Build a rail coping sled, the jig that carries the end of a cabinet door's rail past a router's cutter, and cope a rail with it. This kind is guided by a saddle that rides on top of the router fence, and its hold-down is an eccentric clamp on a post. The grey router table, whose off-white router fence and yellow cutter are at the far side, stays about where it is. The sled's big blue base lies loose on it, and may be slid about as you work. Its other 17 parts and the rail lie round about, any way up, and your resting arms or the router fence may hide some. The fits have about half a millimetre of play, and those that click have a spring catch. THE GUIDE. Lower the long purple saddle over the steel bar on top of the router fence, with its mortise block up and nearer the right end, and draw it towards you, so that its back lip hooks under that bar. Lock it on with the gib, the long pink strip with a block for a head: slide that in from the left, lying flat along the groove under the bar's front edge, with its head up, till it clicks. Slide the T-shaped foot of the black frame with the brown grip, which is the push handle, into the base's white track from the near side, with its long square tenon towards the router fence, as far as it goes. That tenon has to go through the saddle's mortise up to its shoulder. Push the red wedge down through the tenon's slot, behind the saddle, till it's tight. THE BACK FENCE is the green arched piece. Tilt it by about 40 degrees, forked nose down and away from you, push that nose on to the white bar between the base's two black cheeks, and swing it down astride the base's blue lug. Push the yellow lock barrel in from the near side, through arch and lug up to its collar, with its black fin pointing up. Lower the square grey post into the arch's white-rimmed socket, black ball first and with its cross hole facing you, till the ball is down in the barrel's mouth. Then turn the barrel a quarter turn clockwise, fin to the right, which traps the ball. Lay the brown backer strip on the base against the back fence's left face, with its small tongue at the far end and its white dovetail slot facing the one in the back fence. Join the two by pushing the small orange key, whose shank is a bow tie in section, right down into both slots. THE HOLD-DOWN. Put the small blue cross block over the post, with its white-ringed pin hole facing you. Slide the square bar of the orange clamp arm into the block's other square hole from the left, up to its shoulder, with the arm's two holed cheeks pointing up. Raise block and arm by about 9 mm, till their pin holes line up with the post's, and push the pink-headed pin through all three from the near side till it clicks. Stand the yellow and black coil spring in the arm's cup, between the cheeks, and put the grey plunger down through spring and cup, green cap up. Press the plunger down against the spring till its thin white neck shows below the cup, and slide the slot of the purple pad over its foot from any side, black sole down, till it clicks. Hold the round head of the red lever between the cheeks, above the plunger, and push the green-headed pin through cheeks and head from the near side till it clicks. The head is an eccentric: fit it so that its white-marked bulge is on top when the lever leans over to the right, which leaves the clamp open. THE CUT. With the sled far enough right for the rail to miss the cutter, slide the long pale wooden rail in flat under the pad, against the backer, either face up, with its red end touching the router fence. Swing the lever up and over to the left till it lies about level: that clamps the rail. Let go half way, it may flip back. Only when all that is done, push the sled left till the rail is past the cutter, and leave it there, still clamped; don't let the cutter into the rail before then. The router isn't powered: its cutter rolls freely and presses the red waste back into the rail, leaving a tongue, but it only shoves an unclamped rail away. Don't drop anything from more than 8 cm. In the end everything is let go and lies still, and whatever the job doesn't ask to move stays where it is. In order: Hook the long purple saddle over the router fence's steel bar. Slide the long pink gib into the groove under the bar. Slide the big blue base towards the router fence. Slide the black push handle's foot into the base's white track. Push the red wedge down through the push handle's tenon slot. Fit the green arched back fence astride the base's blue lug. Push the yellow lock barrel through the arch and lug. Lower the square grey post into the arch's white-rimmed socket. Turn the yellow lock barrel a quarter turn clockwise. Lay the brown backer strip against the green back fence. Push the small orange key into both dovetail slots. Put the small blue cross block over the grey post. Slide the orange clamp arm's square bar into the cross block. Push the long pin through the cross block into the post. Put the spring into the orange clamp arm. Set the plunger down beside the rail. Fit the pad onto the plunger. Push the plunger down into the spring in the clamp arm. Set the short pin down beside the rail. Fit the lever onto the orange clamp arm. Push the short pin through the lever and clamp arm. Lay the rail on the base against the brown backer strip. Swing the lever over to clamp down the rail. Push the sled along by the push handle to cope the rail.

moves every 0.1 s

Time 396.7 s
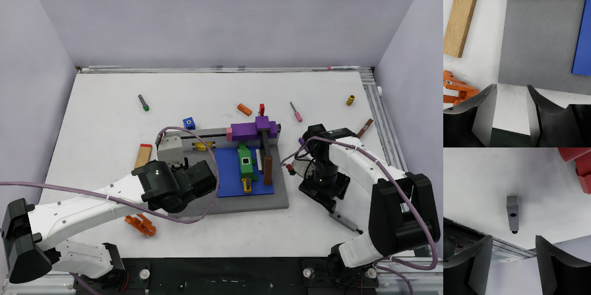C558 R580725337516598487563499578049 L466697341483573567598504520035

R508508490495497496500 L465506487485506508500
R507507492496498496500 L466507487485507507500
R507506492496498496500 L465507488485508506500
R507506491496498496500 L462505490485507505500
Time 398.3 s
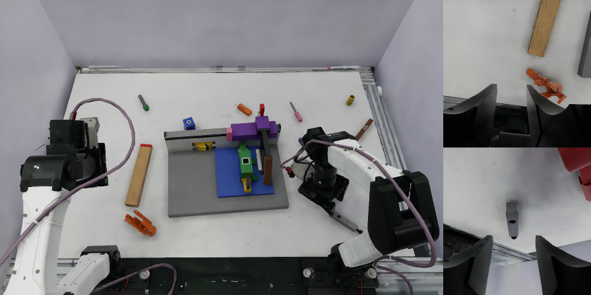C558 R580727337517598488562499578049 L420690342490586551599505511035

R507501490495499496500 L494498535506522494500
R507500490495499496500 L497500538508521495500
R508500490495499496500 L500499539510520495500
R507500490495499496500 L504499534509517496500
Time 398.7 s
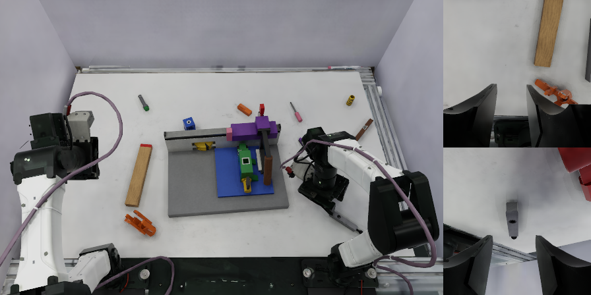C558 R580727337517598488562499578049 L415690349498583555600503500035

R507501490495498496500 L506500531509515496500
R507501490495498496500 L507502529507513496500
R507500490495498496500 L507504527506512496500
R507501490495499496500 L507507525504510496500
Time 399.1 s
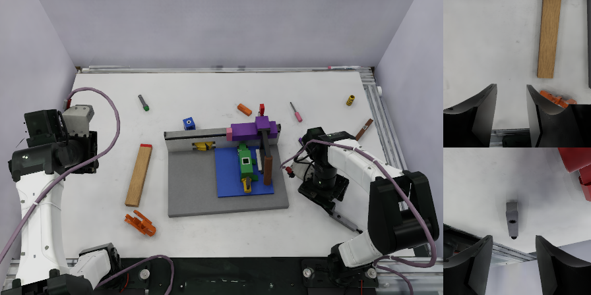C558 R580727337517598488562499578049 L414689354501579561600504492035

R507501490495499496500 L508509523504509496500
R507501490495498496500 L509510521503509496500
R508500490495499496500 L510511520502508495500
R508500490495499496500 L510511520502508495500
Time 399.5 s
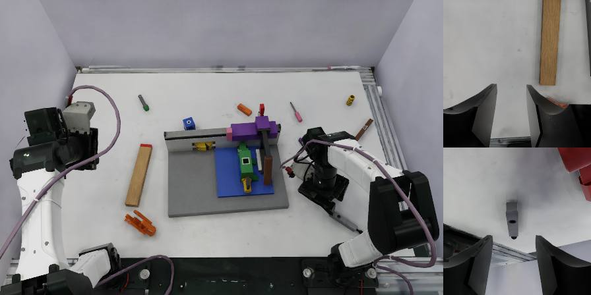C558 R580727337517598488562499578049 L414689357503577563599505490035

R507501490495498496500 L510511517501507495500
R507501490495498496500 L511511514500507495500
R507501490495498496500 L511510511500506495500
R507501490495499496500 L511510510499506495500
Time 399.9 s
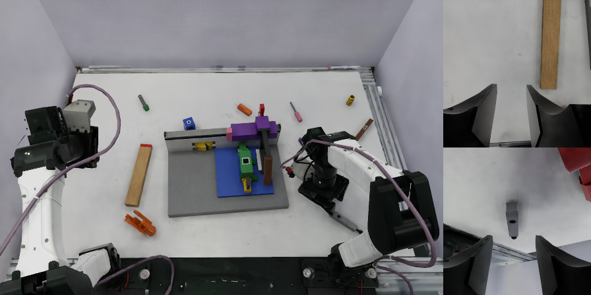C558 R580727337517598488562499578049 L414689359503576564599505489035

R507500490495498496500 L511510510499506495500
R507500490495498496500 L511510509499506495500
R508501490495499496500 L511510509499506495500
R508501490495499496500 L511510509499506495500
R507501490495498496500 L511510509499506495500
R507500490495498496500 L511510509499506495500
R507501490495498496500 L510509508499506495500
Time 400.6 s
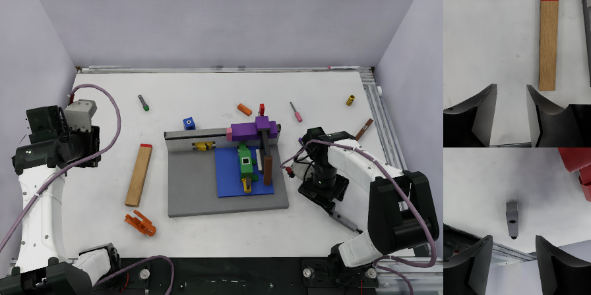C558 R580727337517598488562499578049 L415691360506577564599503487035

R507501490495499496500 L508506506500505497500
R507500490495498496500 L505501503501503498500
R507500490495498496500 L504499502
R507501490495499496500 L503499501
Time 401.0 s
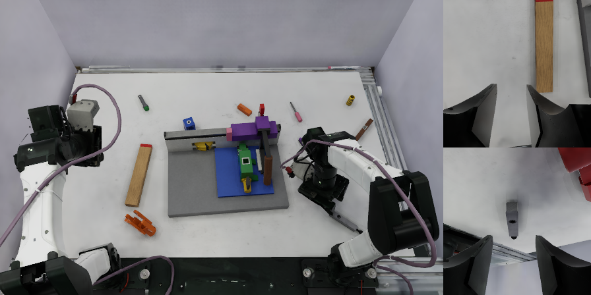C558 R580727337517598488562499578049 L415692361509577563599501485035

R507500490495499496500 L503499501
R508501490495499496500 L503500500
R507500490495498496500 L502500500
R507500490495498496500 L502500500
R507501490495498496500 L502499500
R507500490495499496500 L503499500
R507500490495499496500 L502499500
R507500490495499496500 L502499500
R507500490495498496500 L502499500
R507501490495498496500 L503500500
R507500490496499496500 L503499500
R507499491496499496500 L502499500
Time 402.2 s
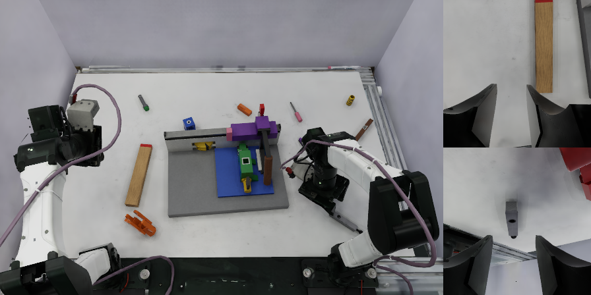C558 R581727336517598488562499578049 L416692361509577564599501485035

R507499492496499496500
R506499492497499497500
R506499492496500497500 L502500500
R506499492496500497500 L502500500
R505499492496499497500 L502500500
R505499492496499497500 L502500500
R505499492496499497500
R506499492496499497500
R505499492496499497500
R505499492496499497500
R505499492496499497500
R505499492496499497500
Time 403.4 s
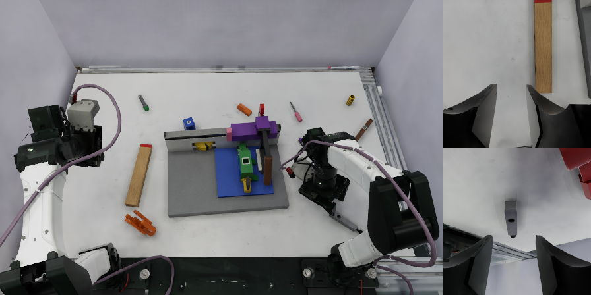C558 R581727337518598488562498578049 L416692361509577564599501485035

R505499492496500497500
R505499492496500498500
R505499492496500498500
R504499492497499498500
R503499492497499498500
R503499493497499498500
R504499493497500498500
R504499493497500498500
R504499493497499498500
R504499493497499498500
R504499493497499498500
R504499493497500498500
R504499493497499498500
R504499493497499498500
R503499493497499498500
R505506492496499499488
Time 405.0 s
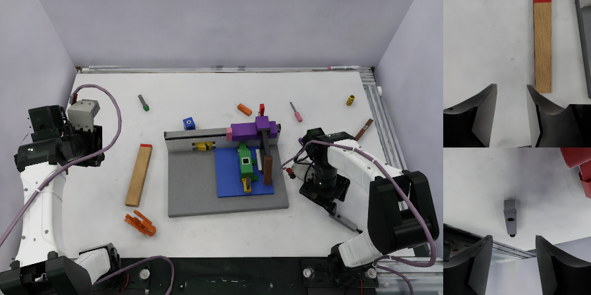C558 R581727336519597487562498578048 L416692361510577564599501485035

R506513490496499499488
R507519490496499499491
R507520492497499499500
R506515497
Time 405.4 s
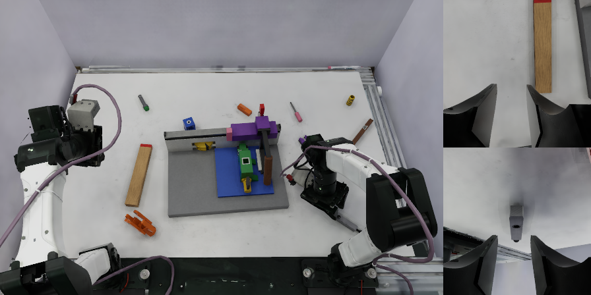C558 R582732333520597484561501579038 L416692361509576564599501485035

R505513499
R504512500
R504512499
R504512498
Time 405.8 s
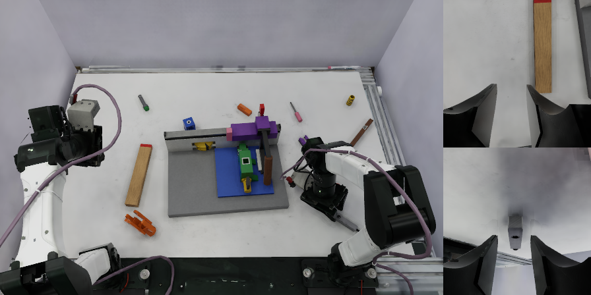C558 R583735333519597484561501579038 L416692361509576564599501484035

R504511498
R504509498
R505508498
R505507498
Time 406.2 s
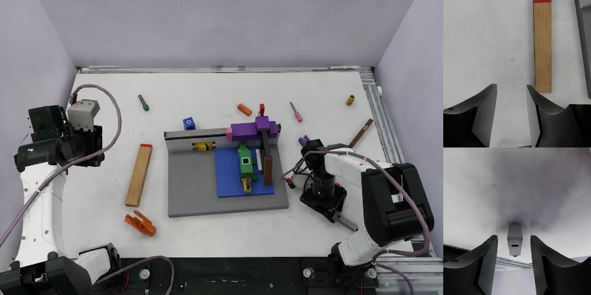C558 R583738333519597485561500579038 L416692361509576564599501484035

R504505498
R504503498
R504502498
R504501497
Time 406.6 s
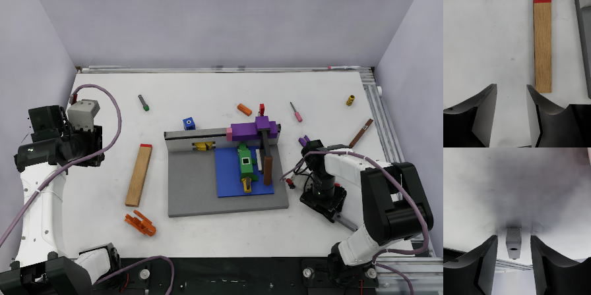C558 R583739334519597485561500579038 L416692361509576564599501484035

R504501497
R504501496
R504501496
R504501496
R504501496
R504501496
R503501497
R502500498
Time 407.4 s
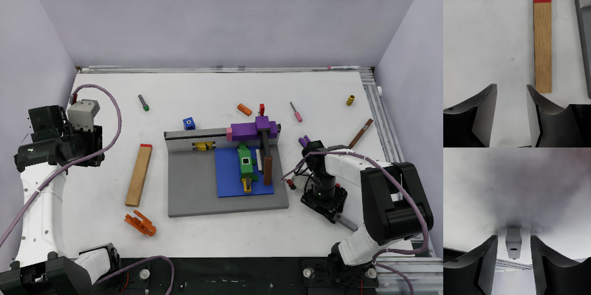C558 R584739333520597484561500579038 L416692361509576564599501484035

hold
hold
R501500499499500500462
R501500499499500500462
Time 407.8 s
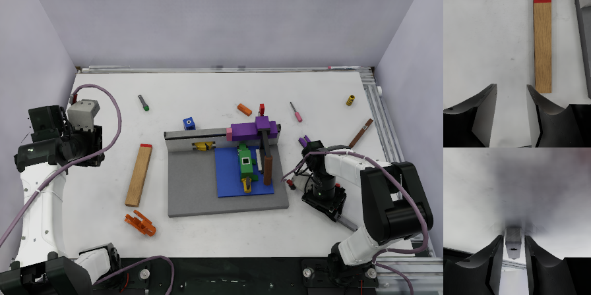C558 R584739333520597484561500579020 L416692361509576564599501484035

R501500499499500500475
R500500499499500500485
R500500499499500500485
R500500499499500500484
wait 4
R500490499
R500480499
R499467501501500500490
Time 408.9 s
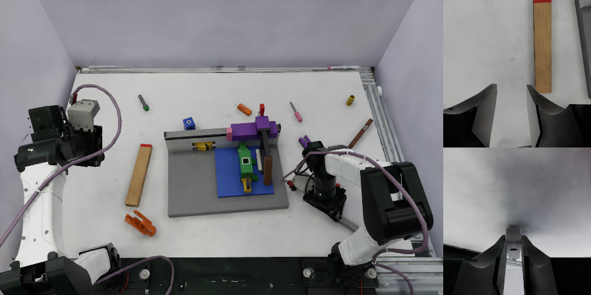C558 R584738332521596482561502579016 L416692361509576564599501484035

R498455507504500500490
R493442520513501498490
R490435526518501496490
R486433530521502494490
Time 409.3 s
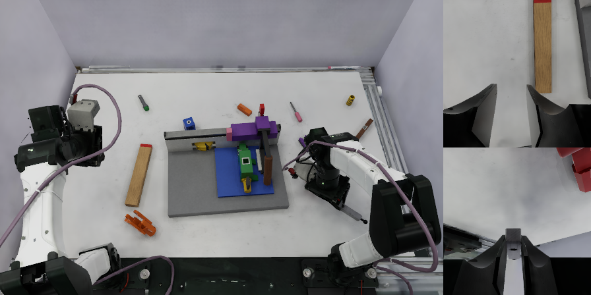C558 R582724338521597492560493580016 L416692361509576564599501484035

R483434531524503494490
R482437532525505495490
R481439532527507497490
R478441532529508499490
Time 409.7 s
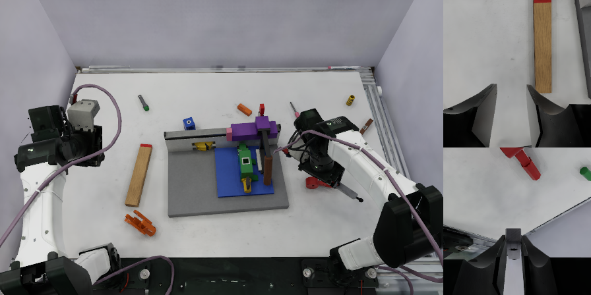C558 R576708348525596513560474576016 L416692361509576564599501484035

R476442532530508501490
R474444531531508503490
R472445532532508505490
R470448531533509507490
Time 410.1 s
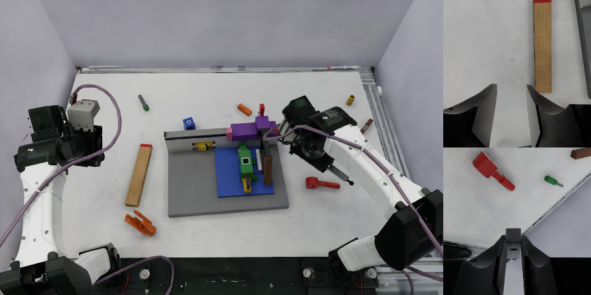C558 R569696356526591532562459567016 L416692361509576564599501484035

R468449531533509509490
R466451531534509512490
R464452532535509514490
R462455531535509517490
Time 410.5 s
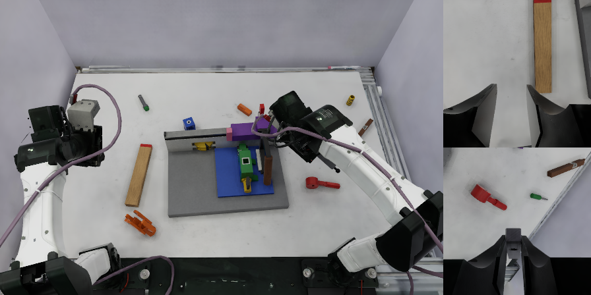C558 R560689362523583550566449555016 L416692361509576564599501484035

R460455529535509519490
R459456528535509521490
R458455526535509523490
R457457523535509526490
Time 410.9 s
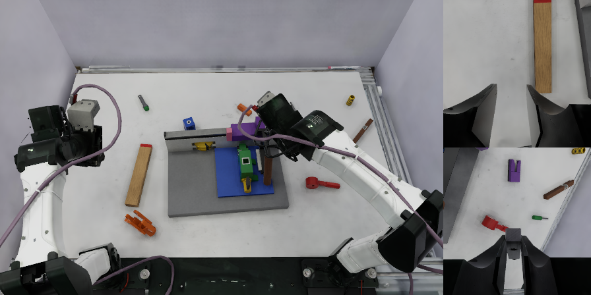C558 R549684367516573566574446541016 L416692361509576564599501484035

R458459520534509527490
R459464516533509529490
R461470513530509529490
R462474511528509530490
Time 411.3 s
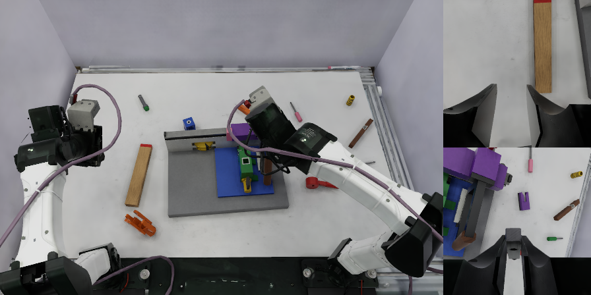C558 R538681370508560580584453528016 L416692361509576564599501484035

R462473510528508531490
R464474508526508532490
R466474505525507532490
R469473504524507532490
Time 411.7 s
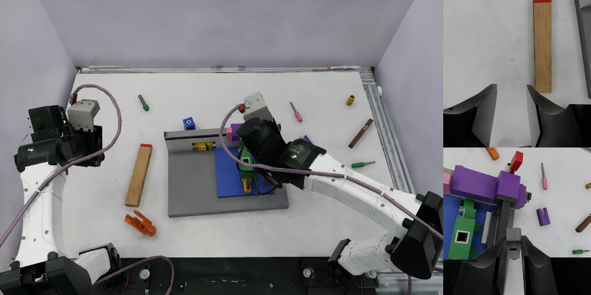C558 R529683370502548588591464518016 L416692361509576564599501484035

R471474503522506532490
R473476502520506531490
R468480500518503533490
R465485498515501532490
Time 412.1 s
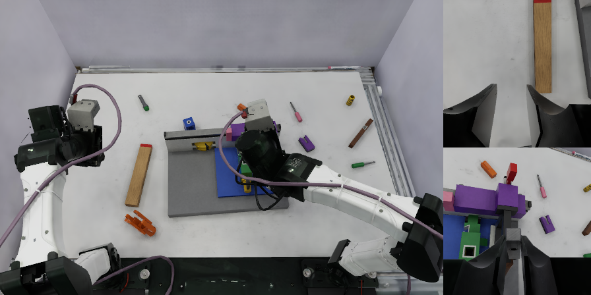C558 R529683370506535593595469506016 L416692361509576564599501484035

R461488497514498534490
R459490497512496533490
R461490498510495531490
R464486499509494529490
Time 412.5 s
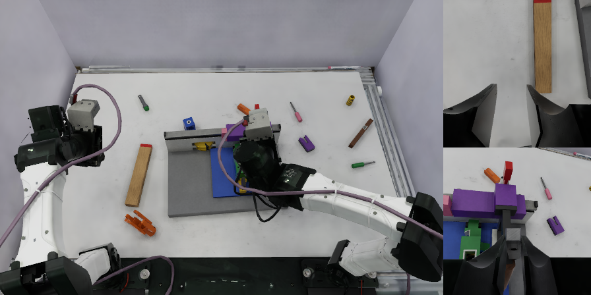C558 R527686370506529596597476501016 L416692361509576564599501484035

R465489499507493527490
R465492499506492526490
R465495498504491524490
R464496498503490523490
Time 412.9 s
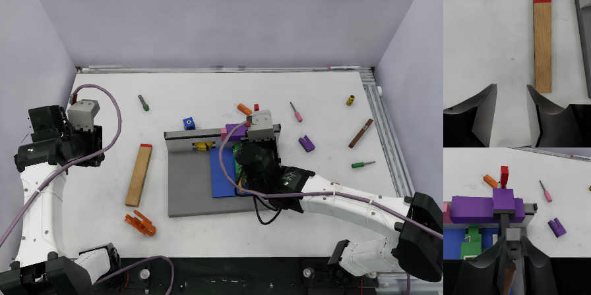C558 R527686370508525596598479497016 L416692361509576564599501484035

R464498497502489522490
R463501497502489522490
R463501496502489522490
R463500496501488521490
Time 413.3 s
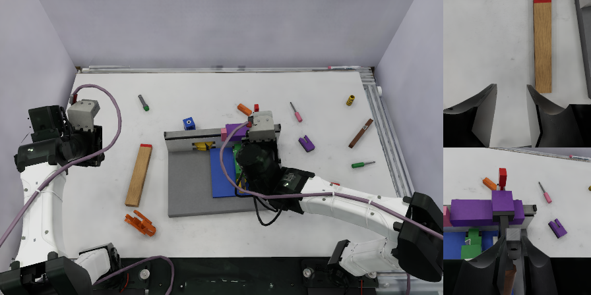C558 R528686371509523597598481495016 L416692361509576564599501484035

R462501496500487520490
R462501496500487520490
R462501496500487520490
R462501495500487520490
R462501495500487520490
R462501495500487520490
R460503495500487520490
R457505495499487520490
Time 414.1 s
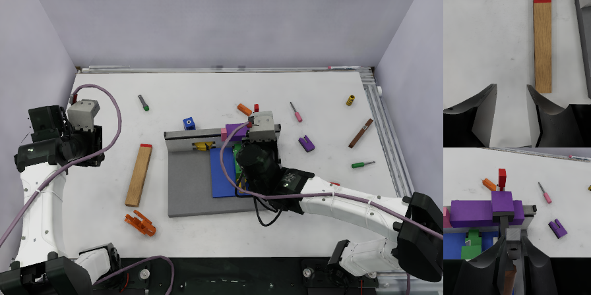C558 R528686371509523597598482495016 L416692361509576564599501484035

R456505495499487520490
R454507495499487520490
R452509495499486520490
R451510495498486520490
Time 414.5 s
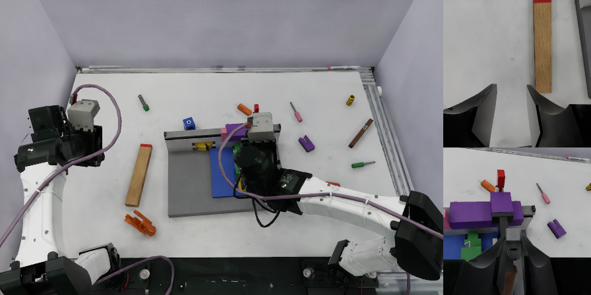C558 R527686371511521597598481493016 L416692361509576564599501484035

R449512495498485521490
R447513494497484521490
R447513494497483521490
R446514494496482521490
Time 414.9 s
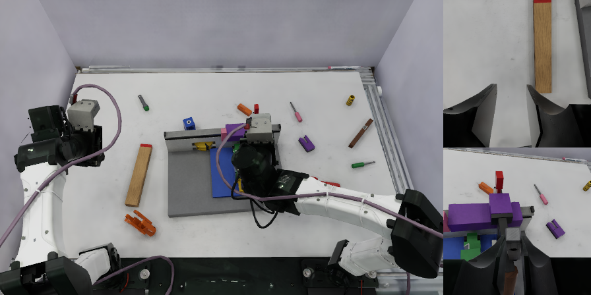C558 R527686371513519597598481490016 L416692361509576564599501484035

R445514494496482521490
R500500500500500500490
R500500500
R498500499
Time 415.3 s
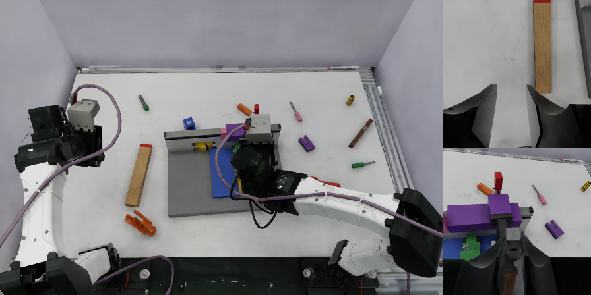C558 R527686371515518597597480489016 L416692361509576564599501484035

R494503498499497500490
R494503498499497501490
R491504498498496502490
R488505498498495503490
R487505497498494504490
R485506497498494505490
R483506497498493506490
R482507497498493506490
R480507497498492507490
R477508497498491509490
R477509497498491509490
R474509496498490510490
R471510496497489511490
R470510496497488512490
R467511496497487513490
R464512495497486514490
R500500500500500500490
hold
hold
R495501499
R492502498500497502490
R490503498499496504490
R488503498499495504490
R486504498499495505490
R484505498499494507490
R483505498499494507490
R480506498499493508490
R477506497499492510490
R476507497499491511490
R473508497499490512490
R470509496499489513490
R468509496498488514490
R500500500500500500490
hold
hold
R496501499
R493502498500497502490
R490502498500496504490
R489503499499496504490
R487504499499495506490
R485504498499494507490
R483504498499494507490
R480505498499493508490
R478506497499492510490
R476507497499491510490
R473508497499490512490
R470508497499489513490
R469509496498488514490
R500500500500500500490
hold
hold
R497501499
R494502499500498502490
R491502499499496504490
R490503499499496504490
R487504499499495505490
R485504498499494507490
R483505498499494507490
R481506498499493509490
R478506497499491510490
R476507497499491511490
R473508497499490512490
R470509497498489513490
R469509496498488514490
R500500500500500500490
hold
hold
R497501500
R494502499500498502490
R491503499499497503490
R490503499499496504490
R487504499499495505490
R485504498499494506490
R483505498499494507490
R481506498499493509490
R478506497499491510490
R476507497499491510490
R473508497499490512490
R470509497498489513490
R469509497498488514490
R500500500500500500490
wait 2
R498501500
R500495500
R502488500
R502480500
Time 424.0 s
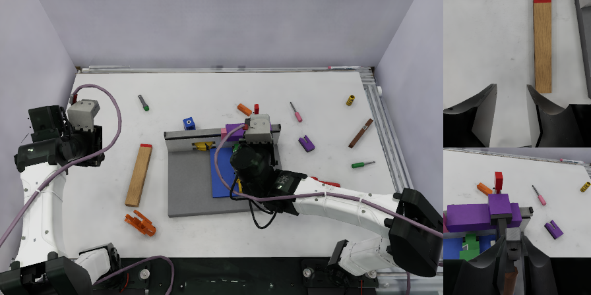C558 R527686371514519597597479490016 L416692361509576564599501484035

R502472499
R501465499
R502458500503500504490
R500456500504500507490
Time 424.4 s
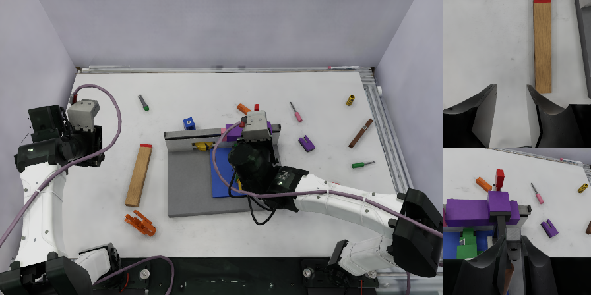C558 R527684370513522597596474493016 L416692361509576564599501484035

R499457500505500509490
R493464500505498511490
R487469499504496514490
R481472498504494516490
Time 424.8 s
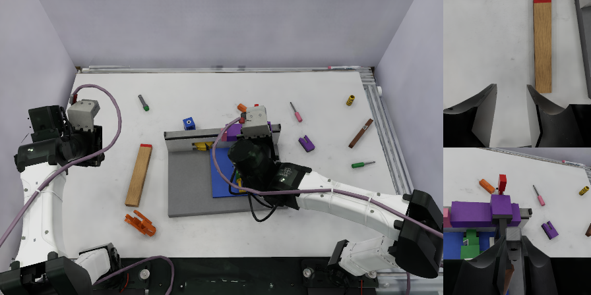C558 R526681370510524596597475496016 L416692361510576564599501484035

R477471499504494519490
R474470498505493520490
R472471498505493521490
R473472499505494520490
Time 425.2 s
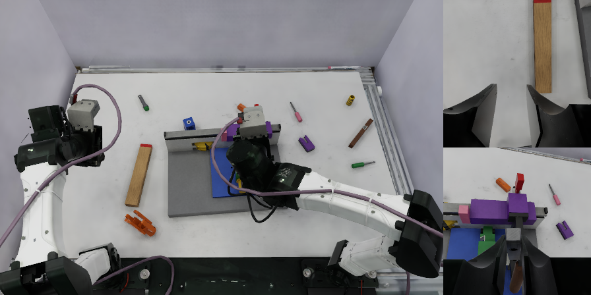C558 R520681369502527596598482503016 L416692361510576564599501484035

R474471500505494521490
R477471501505495520490
R478472502505496519490
R482480503506498517490
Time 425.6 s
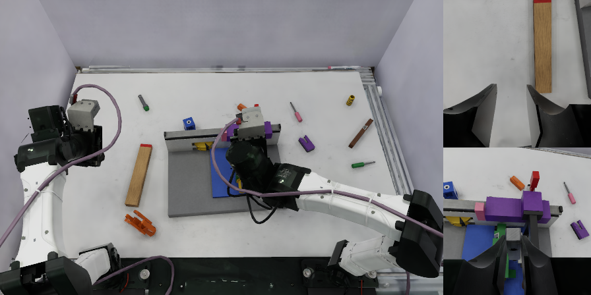C558 R517682368495529596599489508016 L416692361510576564599501484035

R485487503506499515490
R488488503507500514490
R492495502506501511490
R493497502505501510490
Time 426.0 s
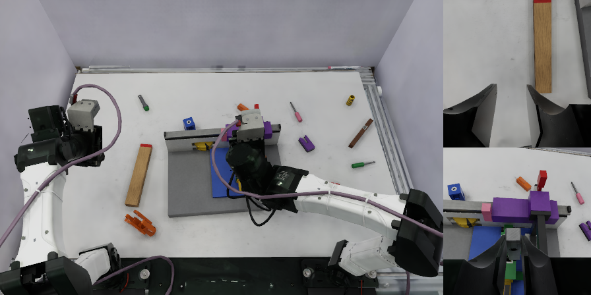C558 R515684368493527596599492509016 L416692361510576564599501484035

R493497502505501510490
R494493502505501510490
R494491502505501510490
R494490503506501511490
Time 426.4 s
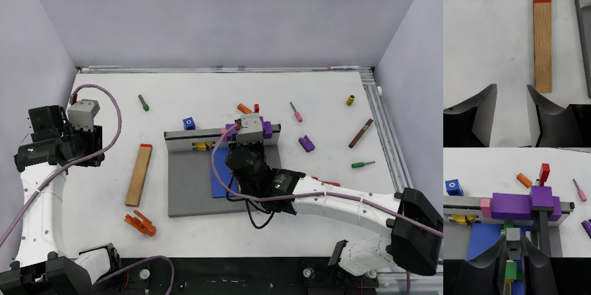C558 R515687368493527596599492509016 L416692361510576564599501484035

R494491503505501510490
R494491502505501510490
R494490502505501510490
R494490502505501510490
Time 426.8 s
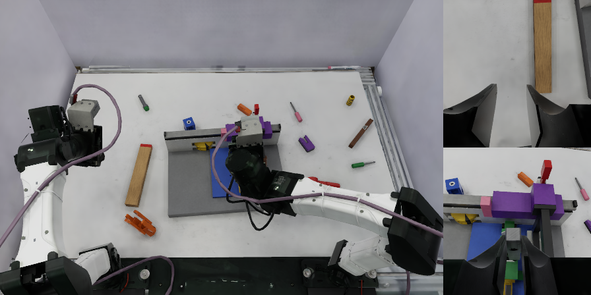C558 R515689368493527596599493509016 L416692361510576564599501484035

R494489502505501510490
R494486502505501509490
R494485502505501509490
R495484502505501509490
